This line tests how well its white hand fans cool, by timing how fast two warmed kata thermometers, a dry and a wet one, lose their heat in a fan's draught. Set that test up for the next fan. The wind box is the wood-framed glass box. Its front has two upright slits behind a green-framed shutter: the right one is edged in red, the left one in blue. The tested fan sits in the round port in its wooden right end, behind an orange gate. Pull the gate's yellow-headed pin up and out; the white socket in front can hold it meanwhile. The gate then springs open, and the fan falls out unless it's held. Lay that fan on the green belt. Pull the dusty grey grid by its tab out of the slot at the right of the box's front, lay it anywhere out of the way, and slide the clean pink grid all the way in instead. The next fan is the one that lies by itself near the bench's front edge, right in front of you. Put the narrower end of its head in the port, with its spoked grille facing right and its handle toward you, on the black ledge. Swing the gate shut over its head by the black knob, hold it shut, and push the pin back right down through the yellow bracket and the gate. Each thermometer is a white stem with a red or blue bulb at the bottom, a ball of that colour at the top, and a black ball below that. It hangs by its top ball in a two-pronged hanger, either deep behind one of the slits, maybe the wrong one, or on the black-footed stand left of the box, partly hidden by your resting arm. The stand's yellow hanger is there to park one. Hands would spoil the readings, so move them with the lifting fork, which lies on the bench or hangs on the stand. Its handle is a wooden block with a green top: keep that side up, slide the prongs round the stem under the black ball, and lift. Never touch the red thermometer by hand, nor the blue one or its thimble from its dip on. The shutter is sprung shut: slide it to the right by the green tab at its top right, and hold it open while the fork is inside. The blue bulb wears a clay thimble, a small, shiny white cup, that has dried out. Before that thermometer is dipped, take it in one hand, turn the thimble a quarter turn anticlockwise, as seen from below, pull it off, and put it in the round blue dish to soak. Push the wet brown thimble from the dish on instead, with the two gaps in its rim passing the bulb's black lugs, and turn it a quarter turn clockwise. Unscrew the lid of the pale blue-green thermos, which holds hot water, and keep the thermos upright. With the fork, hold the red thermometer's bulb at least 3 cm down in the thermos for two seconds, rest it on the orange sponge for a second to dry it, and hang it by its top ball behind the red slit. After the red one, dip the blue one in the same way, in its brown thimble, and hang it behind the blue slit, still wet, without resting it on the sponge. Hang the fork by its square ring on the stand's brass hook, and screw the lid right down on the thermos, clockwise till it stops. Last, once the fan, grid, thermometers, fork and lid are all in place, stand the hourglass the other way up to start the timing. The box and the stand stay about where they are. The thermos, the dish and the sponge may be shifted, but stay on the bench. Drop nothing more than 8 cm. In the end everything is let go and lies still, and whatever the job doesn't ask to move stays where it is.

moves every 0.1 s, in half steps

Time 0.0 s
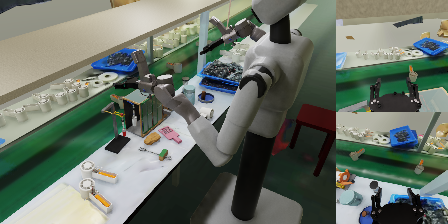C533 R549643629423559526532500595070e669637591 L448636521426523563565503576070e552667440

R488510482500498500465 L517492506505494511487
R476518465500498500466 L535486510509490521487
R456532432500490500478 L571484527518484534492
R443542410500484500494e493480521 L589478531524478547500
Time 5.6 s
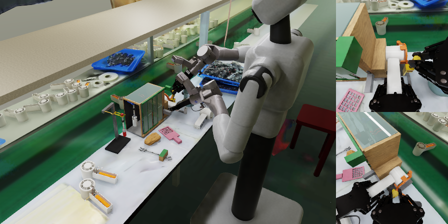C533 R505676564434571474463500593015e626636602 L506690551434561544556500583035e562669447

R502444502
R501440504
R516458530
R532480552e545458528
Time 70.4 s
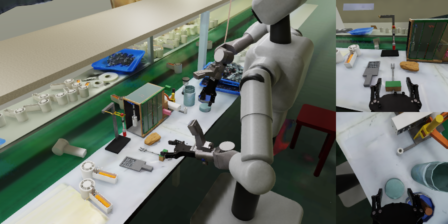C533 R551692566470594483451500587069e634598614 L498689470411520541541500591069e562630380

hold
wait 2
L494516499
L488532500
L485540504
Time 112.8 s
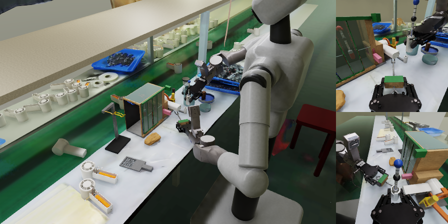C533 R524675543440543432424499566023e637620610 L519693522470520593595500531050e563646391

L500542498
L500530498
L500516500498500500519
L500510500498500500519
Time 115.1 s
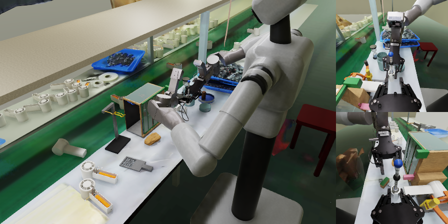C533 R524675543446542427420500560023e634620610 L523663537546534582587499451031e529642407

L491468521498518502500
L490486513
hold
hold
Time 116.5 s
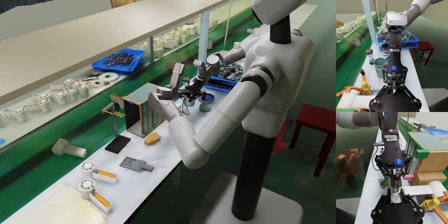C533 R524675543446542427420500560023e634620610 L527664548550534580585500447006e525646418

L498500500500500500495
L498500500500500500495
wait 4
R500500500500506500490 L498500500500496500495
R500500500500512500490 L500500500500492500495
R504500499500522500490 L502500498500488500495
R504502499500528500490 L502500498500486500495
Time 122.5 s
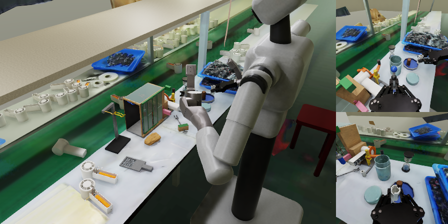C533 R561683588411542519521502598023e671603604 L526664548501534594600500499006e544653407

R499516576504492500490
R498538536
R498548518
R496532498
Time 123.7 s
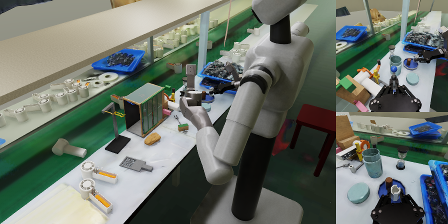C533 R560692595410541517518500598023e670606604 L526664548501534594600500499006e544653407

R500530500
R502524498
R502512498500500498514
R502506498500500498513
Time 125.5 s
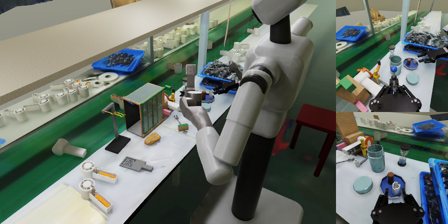C533 R566690593413549511511497599034e673598603 L526664548501534594600500499006e544653407

R488458502514466468500
R473458509519456464500
R465468510521450460500
R458476513523450461500
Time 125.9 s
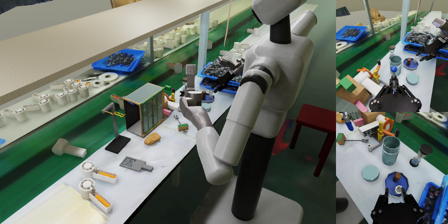C533 R563686591433574490473488596034e673594602 L526664548501534594600500499006e544653407

R454480510521450460500
R453484508519450460500
R447484507519450462500
R447486503517454464500
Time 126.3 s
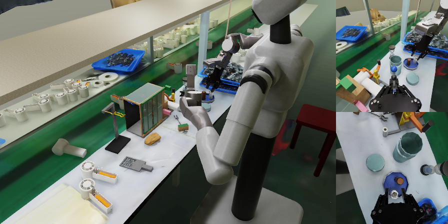C533 R559686592463591483439490579034e662609607 L526664548501534594600500499006e544653407

R450488500517456464500
R460490499511466473500
R468490500508476481500
R483494504505488491500
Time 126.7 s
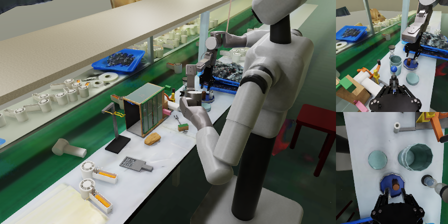C533 R552685592489598485419500559034e639616611 L526664548501534594600500499006e544653407

R490496501
R500498504
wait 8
R498516500
R498530500
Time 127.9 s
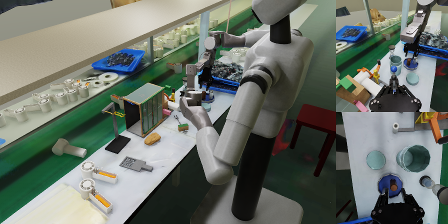C533 R551687592489598486419499559034e638616611 L526664548501534594600500499006e544653407

R500538496
R500536496e494492503
R500534496e491488505
R501530504
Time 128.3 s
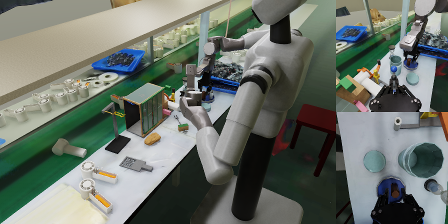C533 R551694592489598486419500558034e637616611 L526664548501534594600500499006e544653407

R500518502500498500465
R500508498500498500465
R498502498500500500478
R500502498500500500478
R500502498500500500478
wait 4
R500480498 L499498496506498487495
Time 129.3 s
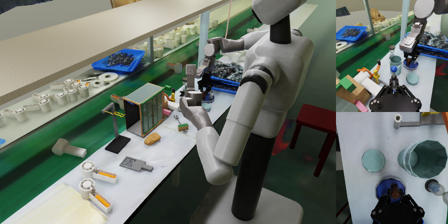C533 R551695592489598486419500558023e637616611 L526664548501534594600500499006e544653407

R500458498 L497496494513494473495
R494446485501492508490 L491498489521490458495
R491446473500486516490 L492496485525490445495
R491450440496472530490e540472503 L486500482526488441495
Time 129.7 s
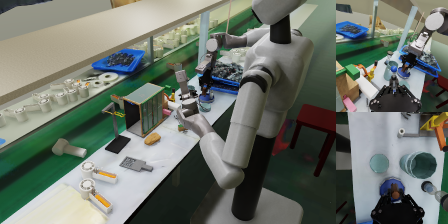C533 R550686587483597483414494551023e640613612 L525661546504517599594466502006e553655405

R488454422495460540490e552474501 L486498482528486441495
R484456421489452541490 L488498482528486441495
R471458426483448542490 L488498482528488439495
R460458447480452544490 L486498482530488439495
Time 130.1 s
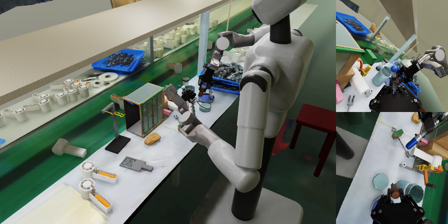C533 R546677572465588467407471524023e648611611 L523659543499497600574432499006e564658405

R457462456478454546490 L486498482528486441495
R459464475475466551490 L488498482528486441495
R464466479473476555490 L490496483530488439495e575512526
R475472489473486557490 L490498483528488439495e575508530
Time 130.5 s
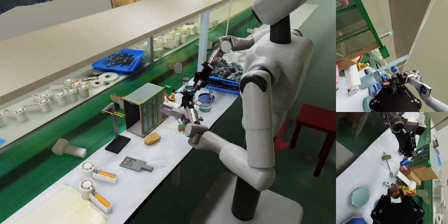C533 R536667563444556439425435508023e650613610 L520657539483477596533407484006e579661410

R479474491470490559490 L490496483528488441495
R484480496469494555490 L492500487522490454495
R487482494469496553490 L495502491516492466495
R491488495477498539490 L497502496508496483495
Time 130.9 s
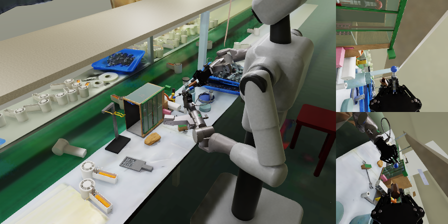C533 R532661561433516428457413522023e650620608 L518657537469471591506404471006e589661414

R492494497483500526490
R494496501492500513490e495530489
Re501516492
hold
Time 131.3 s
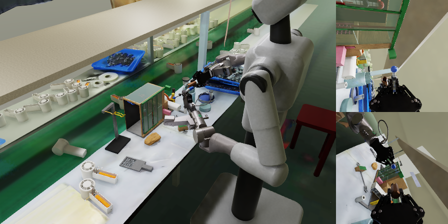C533 R532660561432506427464411526023e649625607 L518657537469471590506404471006e589661414

hold
hold
hold
R508490485
R516484468
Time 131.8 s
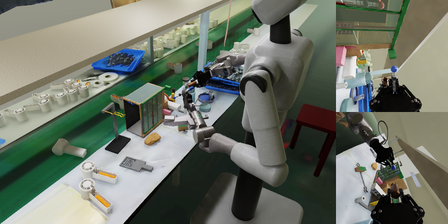C533 R532660560431506427464410526023e649625607 L518657537469471590506404471006e589661414

R526478457
R528476455
R526478457500498502490
R523480459
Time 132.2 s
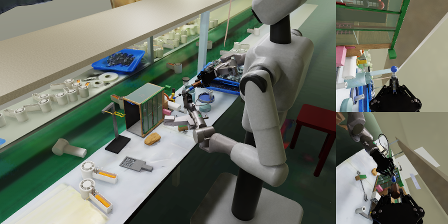C533 R537655551432506427464410526023e654621607 L518657537469471590506404471006e589661414

R515488476
R507496491
R497502496
R489502491
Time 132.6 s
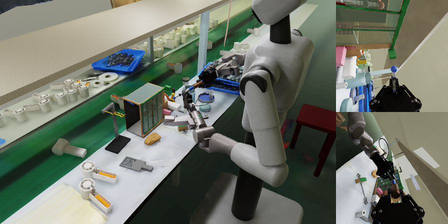C533 R538655548432506427465410526023e655621607 L518657537469471590506404471006e589661414

R488502486
R487502488
R484502486
R478502483
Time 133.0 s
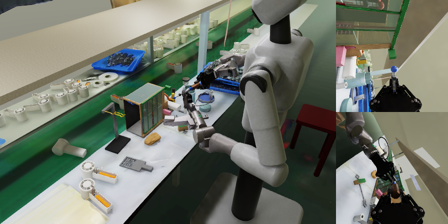C533 R534655546432506427465410526023e653623606 L518657537469471590506404471006e589661414

R478502483
R478504483
R482502484
R486502486
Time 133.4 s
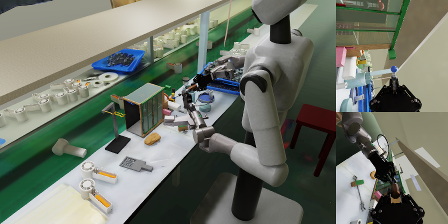C533 R531656543432506427465410526023e649626606 L518657537468471590506404471006e589661414

R487500488
R487500488
R493500493
R497500496
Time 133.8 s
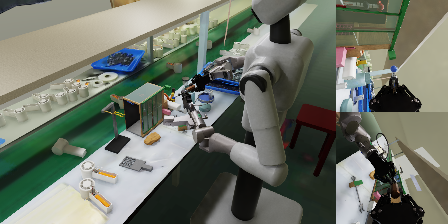C533 R529656541432506427465410526023e648628606 L517657537468471590506404471006e589661414

R499498496 L504500500
R499498496 L504498500
L504498502
L504498502
L504498502
L504498502
L506498503
L506498503
L506498503
L506498503
L506498503
R500498498495500495490 L506498503
R500498498489500491490 L506498503
R500498498480502485490 L506498503
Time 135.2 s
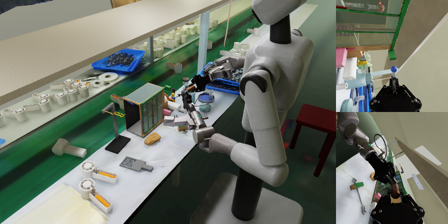C533 R529656541432506427461413529023e647628606 L517657536468471590506404471006e589661414

R500498498472504480490 L506498503
R502500498470506478490 L506500503
R502502498470506478490 L504500502
R502502498471504476490 L504500502
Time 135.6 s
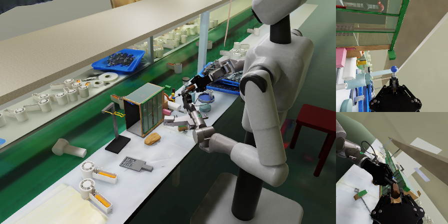C533 R529656541430501429450428548023e648628605 L517657537468471590506404471006e589661414

R502502498471504476490 L504500502
R502500498472506478490 L504500500
R502500498472506478490 L504500500
R502500498471504476490 L504500502
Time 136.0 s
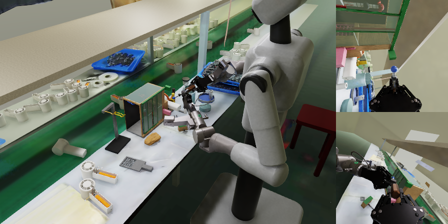C533 R529656541427498432442449564023e649628605 L517657537468471590506404471006e589661414

R502500498471504476490
R502500498472506478490
R502500496472506478490
R502500496470504478490
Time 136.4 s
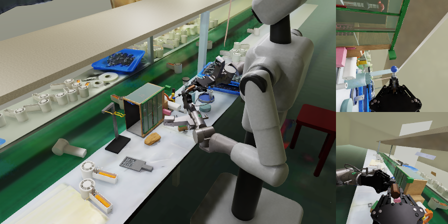C533 R529656542423496436438478575023e650627605 L518657537468471590506404471006e589661414

R502500496470504478490e511508493
R502500496471504476490e513508494
R502500496471504476490
R502498496470504478490
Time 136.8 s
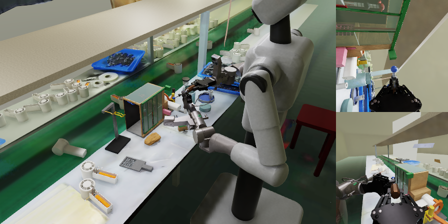C533 R529656542420496440439506579023e652628604 L518657537468471590506404471006e589661414

R502498496470506478490
R502498496472506478490
R502498496472504478490
R502498496470504478490
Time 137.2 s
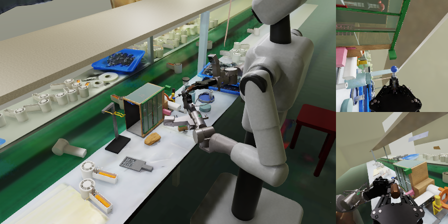C533 R529656542417497444446533578023e653628604 L518657537468471590506404471006e589661414

R502498496470504478490
R502498496478502481490
R503498494484502486490
R506498499491502493490
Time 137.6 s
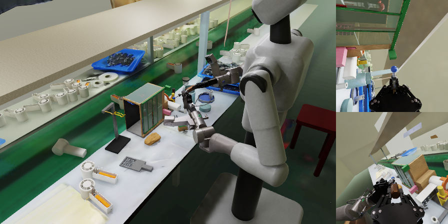C533 R529656542415499447453550573023e654627604 L518657537468471590506404471006e589661414

R512496501
R512496503
R508496503 L496498498
R504496500 L493498495
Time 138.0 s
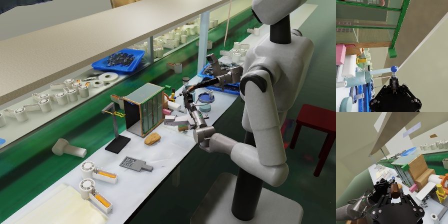C533 R530656543415499447454551573023e655626604 L519657537470471591505404471006e589661414

L494500497
L494500497
L493500495
L493500495
L492502497
L492502497
L493502495
L493502495
L492502497
L492502497
L493502495
R496502498 L493502495
R495502495 L492502497
R495502495500500500522 L492502497
R496502498500500500522 L494502497
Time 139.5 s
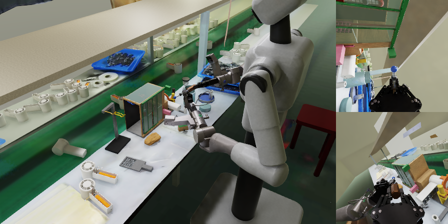C533 R530656542415498447453551572032e655626604 L519657537469471591505405471006e589661414

R498502500500500500518 L494502497
R498502502 L494502497
R498504504 L494502497
R498504504 L494502497
R498504504 L494500497
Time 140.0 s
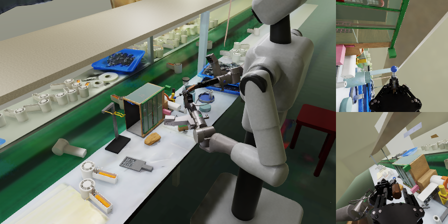C533 R530655541416498446453551572043e656626604 L519657537469471591505404471006e589661414

R516500518 L496500498
R534496533
R542498537510502499500 L482506480489496507495
R540496535516502498500 L469510462478492513495
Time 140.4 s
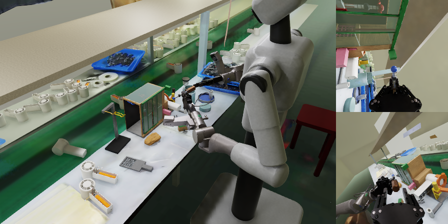C533 R535655546416499446453550573043e660620605 L517658536469473591507404474006e589661413

R533496528534502498500 L444514433461486525495
R523498523551504498500 L428518414450482532495
R519492523559506499500 L418516401443480537495
R521492523563504500500 L418518397440480541495
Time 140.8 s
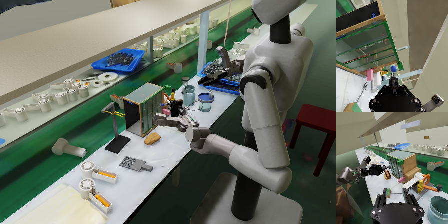C533 R542655551415521452456519588043e667607605 L502663518459501591532406516006e586653400

R518492518548502500500 L419516405440480543495e491466457
R512490516534502500500 L424516414440480541495e490474468
R505494511518502500500 L430508429442484541495
R500494504 L437506442442486543495
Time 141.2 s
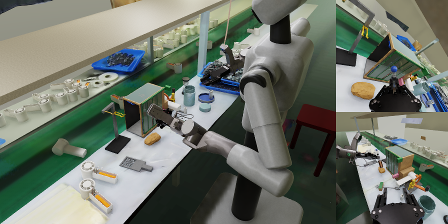C533 R545654553414530458456501590043e671601604 L486668500443525578551437558006e582648393

R498500504 L441504456442486545495
R498500504 L444504467442488545495
R497500506 L433508475447484538495
R497500506 L420518478449478534495e441534533
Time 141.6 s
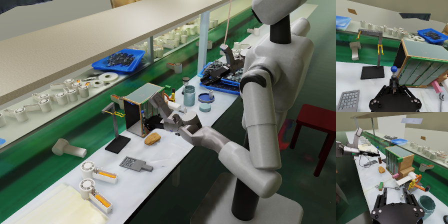C533 R545654553414530458456501590043e671601604 L471670491424534556554485583006e573648393

R498500504 L417522488465476522495e449548554
R498500504 L420524498483474508495
R498500504 L435514508494482503495
R497500506 L449504518500492502495
